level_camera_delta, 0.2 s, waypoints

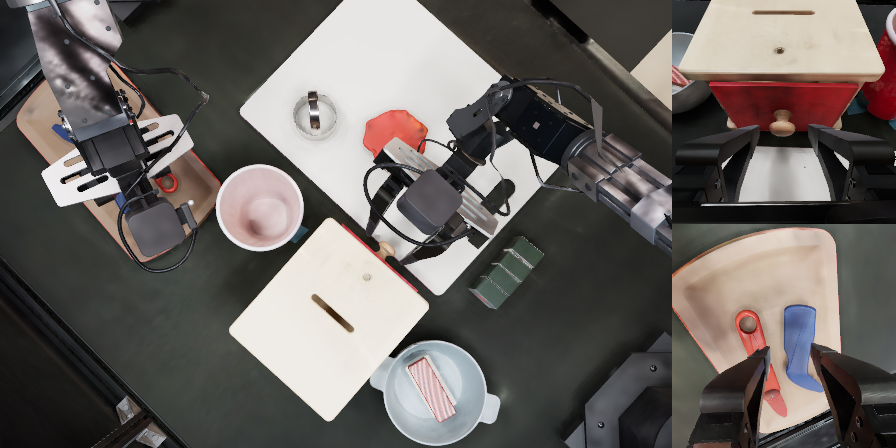R -249 688 109, -22 97 -10, -84 -24 -48, 34. L 65 683 32, -53 58 -62, -76 0 65, 45. Camera 741, 0 100 8, 100 0 0

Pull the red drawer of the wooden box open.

R568470520500510491498 L497503494500499500501
